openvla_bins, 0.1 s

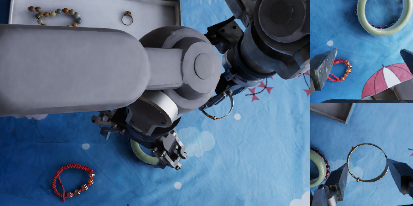R 103 -5 903, -21 34 92, 85 -40 35, 60. L -36 76 840, -19 37 91, 87 49 -2, 87. Camera 863, 21 -35 -91

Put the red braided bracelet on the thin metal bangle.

114 137 122 133 120 105 144 113 133 125 123 136 148 241
